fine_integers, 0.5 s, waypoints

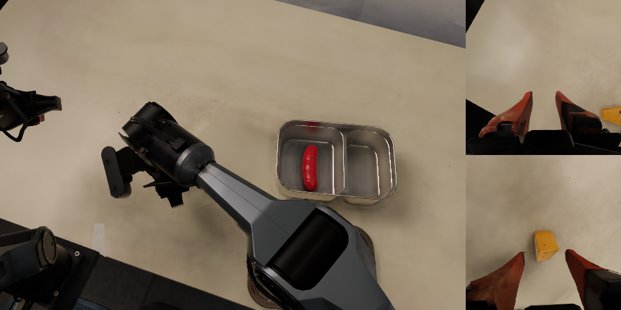R 226 165 61, 17 10 -98, 79 58 20, 65. L 205 404 154, 35 19 -92, 46 -89 -1, 38. Camera -9 -38 720, 41 14 -90, 32 -95 0
22571,16549,6102,13711,27017,2571,6510,20537,40440,15382,-28927,-7053,-6026,3764

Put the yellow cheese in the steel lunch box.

23260,16686,2442,13840,27003,2351,6560,20536,40441,15382,-28926,-7053,-6025,3865
